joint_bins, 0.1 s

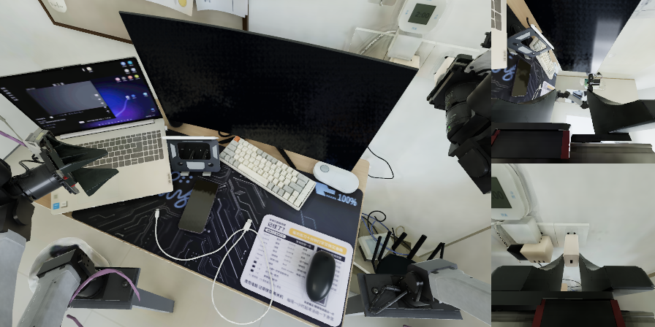R joints 12 60 59 0 33 0, 362 -415 359, 94 -35 -1, -35 -94 1, 29. L joints 26 37 30 -11 71 -70, 209 312 258, 70 -70 -10, 4 -10 99, 67. Camera -86 -6 717, 54 3 -84, 3 -100 -2

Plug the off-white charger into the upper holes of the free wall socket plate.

128 128 128 128 128 128 0 128 128 128 128 128 128 197
